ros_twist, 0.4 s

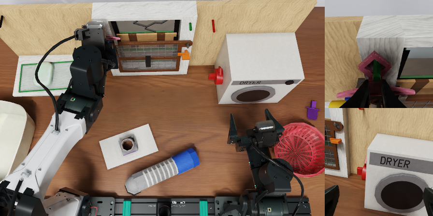R 242 -232 195, 99 10 -6, 11 -99 11, 91. L 437 172 283, 96 2 -27, 2 -100 0, 13. Camera 13 8 914, 33 0 -94, 0 -100 0

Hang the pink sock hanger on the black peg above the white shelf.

right_twist: {linear: {x: 0.000, y: 0.000, z: 0.000}, angular: {x: 0.00, y: 0.00, z: 0.00}}
right_gripper: {position: 0.091}
left_twist: {linear: {x: 0.001, y: 0.001, z: -0.001}, angular: {x: 0.00, y: 0.00, z: 0.00}}
left_gripper: {position: 0.000}
